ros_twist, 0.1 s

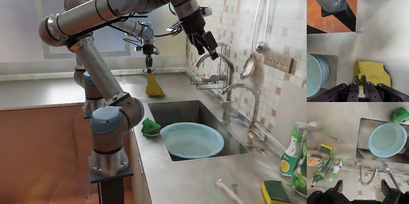R 376 -333 431, 51 0 -86, -1 100 -1, 88. L 381 464 165, -3 -29 -96, 6 96 -29, 10. Camera -75 -1131 621, 27 88 -38, 96 -29 0

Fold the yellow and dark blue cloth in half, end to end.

right_twist: {linear: {x: 0.000, y: 0.000, z: 0.000}, angular: {x: 0.00, y: 0.00, z: 0.00}}
right_gripper: {position: 0.088}
left_twist: {linear: {x: 0.007, y: 0.110, z: -0.082}, angular: {x: -0.62, y: 0.05, z: 0.00}}
left_gripper: {position: 0.000}
